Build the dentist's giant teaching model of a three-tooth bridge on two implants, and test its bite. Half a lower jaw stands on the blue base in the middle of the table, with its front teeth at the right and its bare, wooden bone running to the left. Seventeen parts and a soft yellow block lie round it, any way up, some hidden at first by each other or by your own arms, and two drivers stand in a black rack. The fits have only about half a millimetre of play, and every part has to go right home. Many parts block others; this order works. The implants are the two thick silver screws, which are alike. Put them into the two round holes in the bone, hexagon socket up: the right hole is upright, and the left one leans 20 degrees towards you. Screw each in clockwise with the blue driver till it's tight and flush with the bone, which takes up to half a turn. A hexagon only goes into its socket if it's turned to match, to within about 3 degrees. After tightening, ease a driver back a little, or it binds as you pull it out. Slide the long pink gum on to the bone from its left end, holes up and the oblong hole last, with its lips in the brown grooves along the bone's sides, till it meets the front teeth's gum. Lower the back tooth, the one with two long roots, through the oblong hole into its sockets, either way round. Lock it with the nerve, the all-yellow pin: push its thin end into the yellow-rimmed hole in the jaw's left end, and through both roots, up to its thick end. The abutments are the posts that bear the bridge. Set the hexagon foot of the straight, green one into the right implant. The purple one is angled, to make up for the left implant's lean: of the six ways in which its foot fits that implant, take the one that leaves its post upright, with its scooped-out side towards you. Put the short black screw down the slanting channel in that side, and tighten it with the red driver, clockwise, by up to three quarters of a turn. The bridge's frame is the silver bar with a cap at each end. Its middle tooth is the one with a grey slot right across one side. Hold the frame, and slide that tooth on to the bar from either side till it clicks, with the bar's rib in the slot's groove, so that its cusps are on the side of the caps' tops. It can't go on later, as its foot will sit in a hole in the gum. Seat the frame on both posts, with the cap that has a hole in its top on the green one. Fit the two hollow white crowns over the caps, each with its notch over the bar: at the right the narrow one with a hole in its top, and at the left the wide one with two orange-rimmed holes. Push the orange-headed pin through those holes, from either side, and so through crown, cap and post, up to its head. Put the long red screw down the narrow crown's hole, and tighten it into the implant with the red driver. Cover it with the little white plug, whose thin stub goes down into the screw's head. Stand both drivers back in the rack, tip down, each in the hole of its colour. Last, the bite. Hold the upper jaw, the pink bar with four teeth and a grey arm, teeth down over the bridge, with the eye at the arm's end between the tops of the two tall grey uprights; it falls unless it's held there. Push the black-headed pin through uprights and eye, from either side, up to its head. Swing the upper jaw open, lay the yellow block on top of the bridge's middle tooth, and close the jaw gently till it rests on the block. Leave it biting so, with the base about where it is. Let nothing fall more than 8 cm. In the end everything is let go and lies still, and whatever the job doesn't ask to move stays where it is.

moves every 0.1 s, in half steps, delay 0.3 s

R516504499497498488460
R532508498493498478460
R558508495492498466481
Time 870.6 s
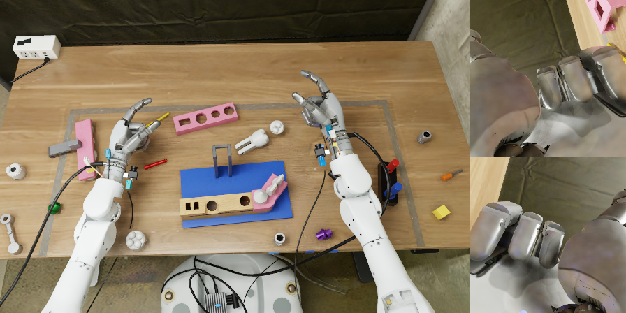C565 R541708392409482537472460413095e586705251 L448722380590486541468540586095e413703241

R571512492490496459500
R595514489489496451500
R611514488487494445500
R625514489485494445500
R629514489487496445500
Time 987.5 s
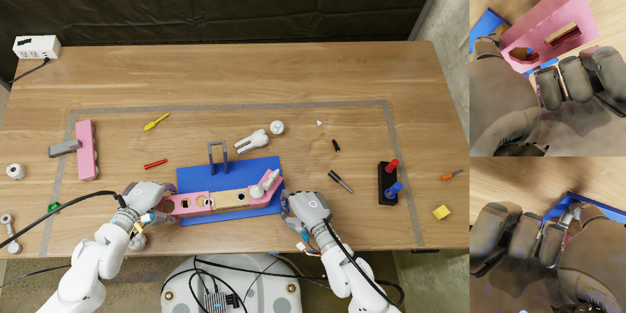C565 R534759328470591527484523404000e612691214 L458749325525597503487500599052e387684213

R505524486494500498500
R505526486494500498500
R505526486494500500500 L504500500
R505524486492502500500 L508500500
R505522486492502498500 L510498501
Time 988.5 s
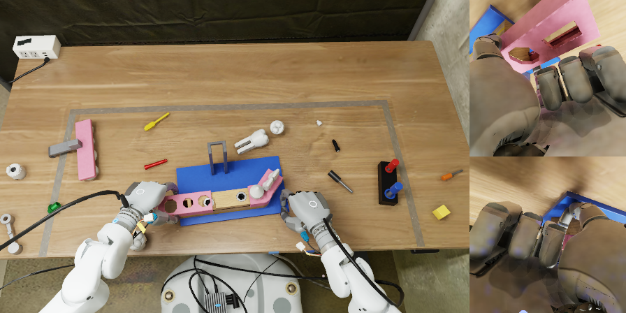C565 R534759328470592527484523404000e611691214 L460749325525597503487500599052e388685214

R505524486494502498500 L516500501
R507524486492502498500 L516500501
R505522484492500500500 L518500501
R505520484492500500500 L514498501
R507520486494500498500 L516498499
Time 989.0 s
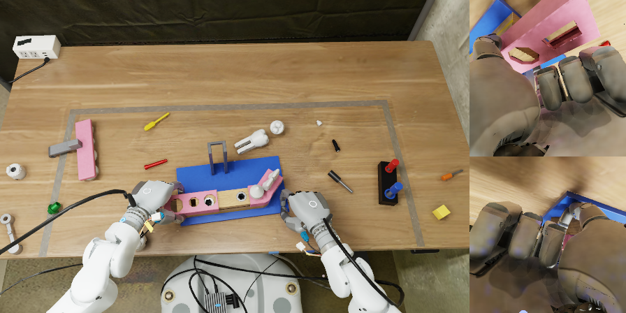C565 R534759328470592527484523404000e611691214 L463749326525597503487500599052e390688215

R505524486494500498500 L518500501
R505526486494500498500 L516500499
R505526486492502498500 L516500501
R507524486492502498500 L518500501
R507520484492500500500 L514498499
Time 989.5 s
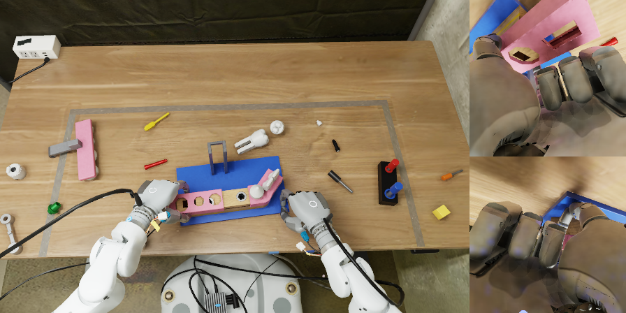C565 R534759328470592527484523404000e612691214 L467749326525597504487500599052e392690217

R505520484492500500500 L514500499
R507522486494500498500 L520500501
R505524486494500498500 L516498499
R505526486494500498500 L516500499
R505526486494502498500 L520500501
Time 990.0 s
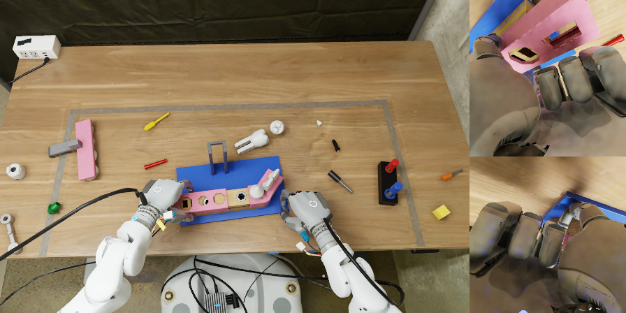C565 R534759328469592526484522404000e612691214 L469749326525597504487500599052e393691218

R507522486492502498500 L516500501
R507520484492500500500 L516500501
R505520486492500500500 L518500499
R507522486494500498500 L514500499
R505524486494502498500 L514500499
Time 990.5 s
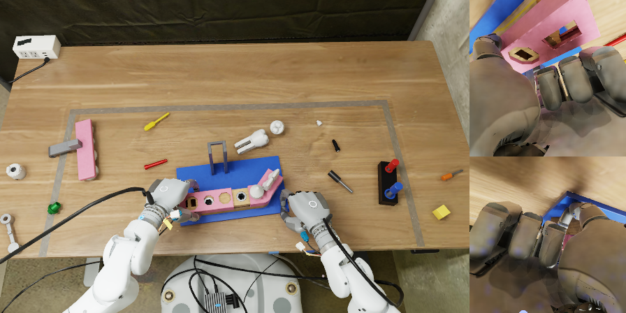C565 R534759328470592527483522404000e611691214 L473749327525597503487500599052e396694220

R505526486494502498500 L520500501
R505526486494500500500 L516500501
R507522486492500500500 L516498499
R507520486492500498500 L518500499
R507520486492500498500 L516500499
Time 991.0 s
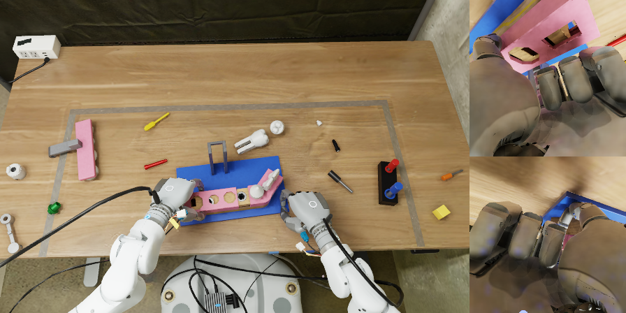C565 R534759328470591527483523404000e611691214 L477749327525597503487500599052e398696221

R507522486494502498500 L516500499
R507524486494502498500 L520500501
R507524486494500498500 L516500501
R507522486492500498500 L514500499
R507522486492500498500 L514500499
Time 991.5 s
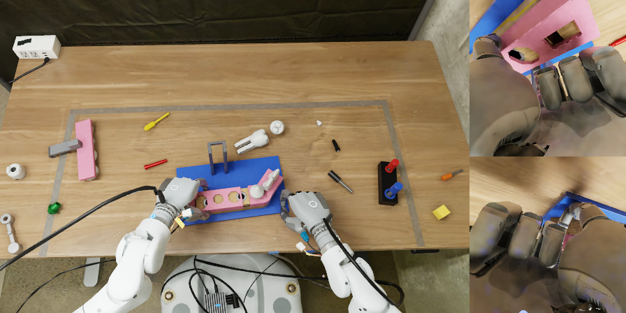C565 R534759328470592527484522404000e611691214 L480749328525597504487500599052e400697222

R507522486492502500500 L512500499
R507524486494502500500 L512500499
R507524486494502498500 L512500499
R507524486494500498500 L510500499
R507522486492500498500 L508500498
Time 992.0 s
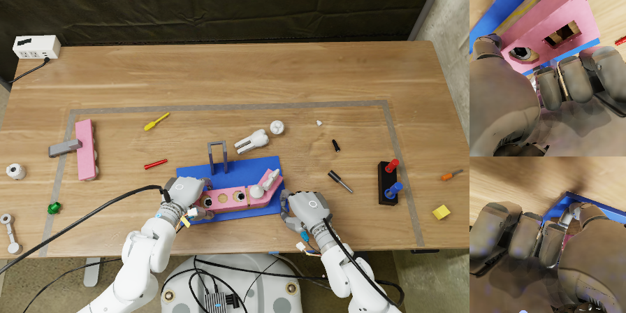C565 R534759328470592526484522404000e612691214 L483749328525597504487500599052e402699224

R507522486492500498500 L508500498
R507522486492502500500 L508500498
R507524486494502500500 L506500498
R507524486494500498500 L506500498
R507524486492500498500 L504500498
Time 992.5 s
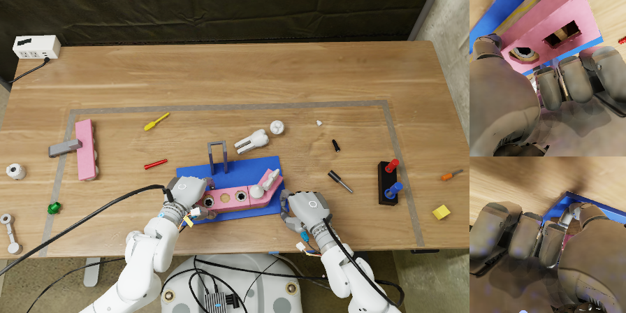C565 R534759328470592527484523404000e611691214 L484749328525597504487500599052e403700224

R507522486492500498500 L504500498
R507522486492502498500 L504500498
R507522486494502498500 L504500498
R505524486494500500500 L504500498
R505524486494500500500 L504500498
